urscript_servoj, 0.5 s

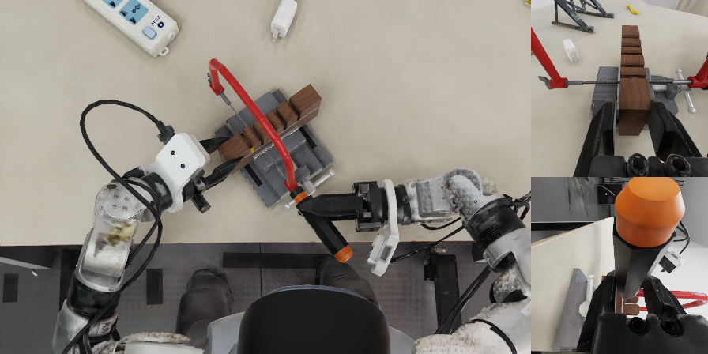R joints -42 -49 55 15 -65 -62 -42, 206 -11 81, -11 99 -3, 3 3 100, 25. L joints -3 36 6 -34 -25 47 -42, 273 94 93, 58 -72 -39, -78 -63 1, 26. Camera 59 37 934, 21 1 -98, 6 -100 0
servoj([-0.7352, -0.8520, 0.9546, 0.2670, -1.1425, -1.0751, -0.7408]) # right
rq_move(179) # right
servoj([-0.0442, 0.6359, 0.1115, -0.5972, -0.4384, 0.8177, -0.7349]) # left
rq_move(174) # left

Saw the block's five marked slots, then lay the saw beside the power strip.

servoj([-0.7272, -0.8671, 0.8729, 0.2254, -1.0859, -1.1076, -0.6690]) # right
rq_move(255) # right
rq_move(255) # left
